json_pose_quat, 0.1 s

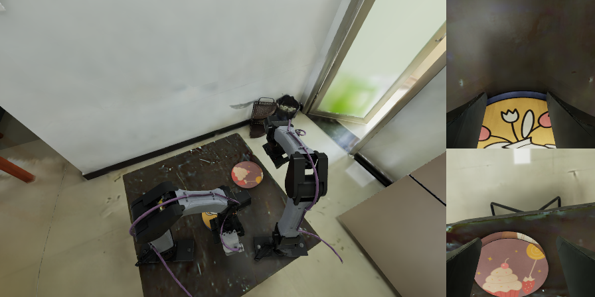R 366 -262 107, 12 -42 -90, -95 -31 1, 85. L 67 -8 20, -41 -7 -91, -23 97 2, 67. Camera -117 13 827, 62 -3 -79, -4 -100 1
{"right": {"position": [0.366, -0.262, 0.107], "rotation": [0.135, 0.790, -0.572, 0.177], "gripper": 0.085}, "left": {"position": [0.067, -0.008, 0.020], "rotation": [0.211, 0.113, -0.971, 0.012], "gripper": 0.067}}

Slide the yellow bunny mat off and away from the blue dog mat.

{"right": {"gripper": 0.086}, "left": {"position": [0.106, -0.006, 0.020], "rotation": [0.189, 0.121, -0.974, 0.017], "gripper": 0.081}}
